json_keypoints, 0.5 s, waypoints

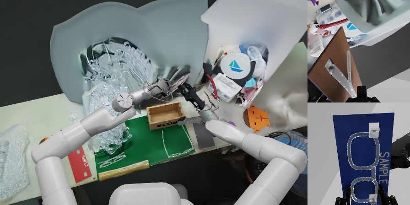R 553 -166 304, 67 62 41, -73 43 54, 46. L 569 -119 307, 47 -83 -30, 86 36 37, 0. Camera 73 -12 1133, 44 -2 -90, -6 -100 -1
{"right": {"points": [472.2, -240.6, 254.9, 576.4, -180.3, 286.4, 528.7, -152.2, 321.8]}, "left": {"points": [512.0, -20.0, 343.4, 577.4, -115.8, 311.2, 560.3, -122.9, 303.8]}}

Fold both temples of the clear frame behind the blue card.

{"right": {"points": [472.2, -240.6, 254.9, 560.0, -170.6, 298.6, 545.1, -161.9, 309.6]}, "left": {"points": [508.6, -22.4, 341.2, 572.5, -119.0, 308.3, 555.2, -125.9, 301.0]}}
